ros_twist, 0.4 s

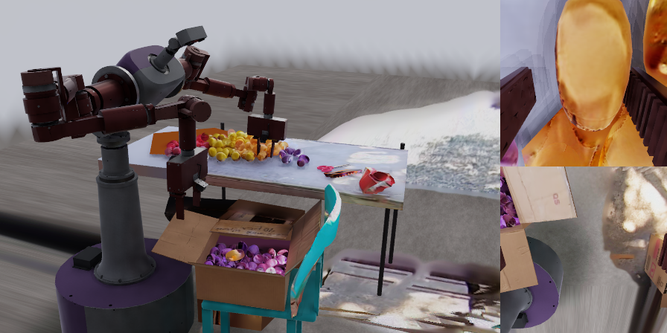R 381 -410 122, -1 -3 -100, -1 -100 3, 92. L 342 385 30, -7 0 -100, -100 -2 7, 51. Camera 1006 -1613 738, -32 88 -34, 94 34 0

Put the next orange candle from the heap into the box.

right_twist: {linear: {x: 0.000, y: 0.000, z: 0.000}, angular: {x: 0.00, y: 0.00, z: 0.00}}
right_gripper: {position: 0.092}
left_twist: {linear: {x: 0.001, y: 0.001, z: -0.008}, angular: {x: 0.00, y: 0.00, z: 0.00}}
left_gripper: {position: 0.051}
